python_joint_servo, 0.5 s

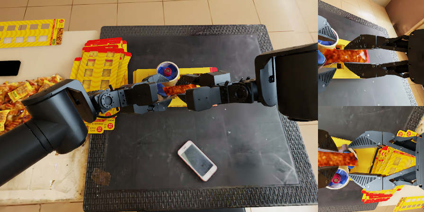R joints -116 -25 118 -112 -68 35 3, 487 85 172, 39 47 -79, 86 13 50, 28. L joints 65 108 52 -118 41 8 -20, 485 136 171, 46 -64 -61, -85 -13 -50, 53. Camera 190 172 749, 39 -2 -92, -4 -100 0
right.servo_j([-2.018, -0.434, 2.064, -1.963, -1.191, 0.605, 0.059])
right.gripper.move(0.028)
left.servo_j([1.132, 1.883, 0.907, -2.058, 0.718, 0.136, -0.351])
left.gripper.move(0.053)

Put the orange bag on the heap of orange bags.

right.gripper.move(0.023)
left.servo_j([1.150, 1.905, 0.904, -2.046, 0.721, 0.130, -0.331])
left.gripper.move(0.031)
